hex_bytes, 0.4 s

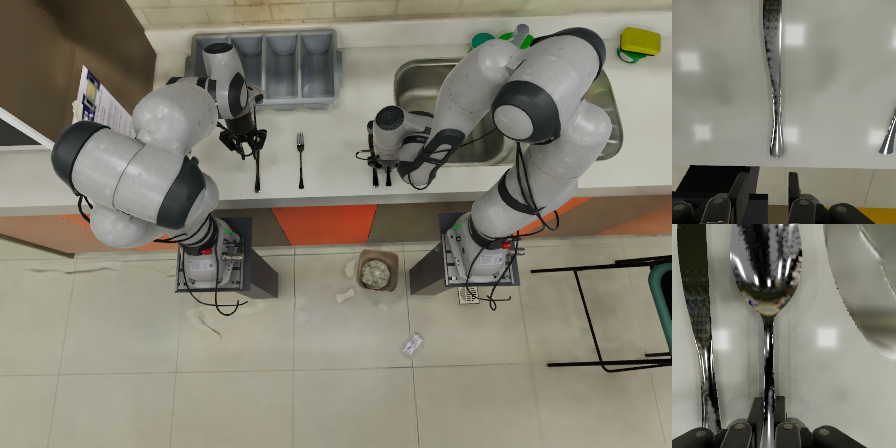R 159 1220 523, 10 99 5, 99 -10 1, 13. L -278 1110 523, 2 94 -33, 100 0 4, 32. Camera 1241, -1 96 26, 100 1 0

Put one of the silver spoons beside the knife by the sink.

8028097D07F77F27FCAC3800800800800800800A3D
